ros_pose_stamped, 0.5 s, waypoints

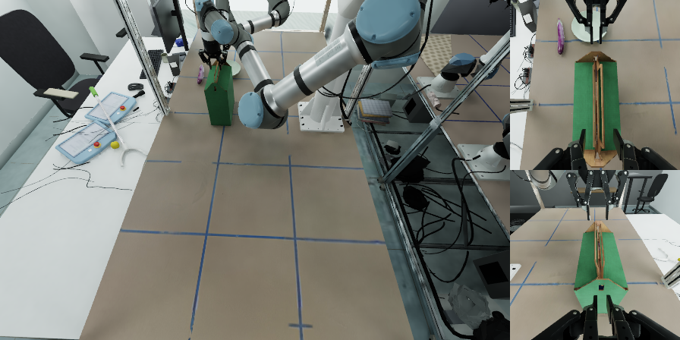R 617 -180 298, 2 71 -71, 100 -3 0, 19. L 616 34 348, 2 -22 -98, -100 3 -2, 48. Camera 388 1115 996, 1 -56 -83, -100 -3 1
right_pose: {position: {x: 0.6165, y: -0.1802, z: 0.2977}, orientation: {x: -0.662, y: -0.644, z: -0.273, w: 0.268}}
right_gripper: {position: 0.0186}
left_pose: {position: {x: 0.6159, y: 0.0338, z: 0.3482}, orientation: {x: 0.692, y: -0.714, z: 0.085, w: 0.070}}
left_gripper: {position: 0.0484}

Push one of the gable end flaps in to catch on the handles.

right_pose: {position: {x: 0.6167, y: -0.1804, z: 0.2969}, orientation: {x: -0.662, y: -0.644, z: -0.274, w: 0.269}}
right_gripper: {position: 0.0180}
left_pose: {position: {x: 0.6173, y: 0.0200, z: 0.3104}, orientation: {x: 0.695, y: -0.714, z: 0.058, w: 0.063}}
left_gripper: {position: 0.0525}
